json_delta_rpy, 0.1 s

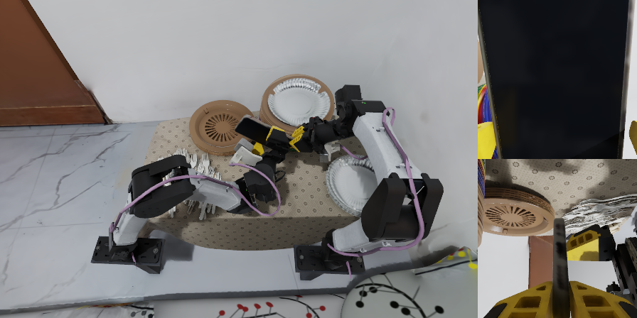R 289 -181 536, 15 73 -67, -98 21 2, 11. L 297 -99 537, 100 -1 6, -6 -39 92, 94. Camera -172 -28 1167, 53 1 -85, 4 -100 1

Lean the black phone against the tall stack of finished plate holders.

{"right": {"position": {"x": -0.6, "y": -0.1, "z": -0.2}, "grip": 0.00}, "left": {"position": {"x": -10.4, "y": 0.6, "z": -0.8}, "grip": 1.00}}
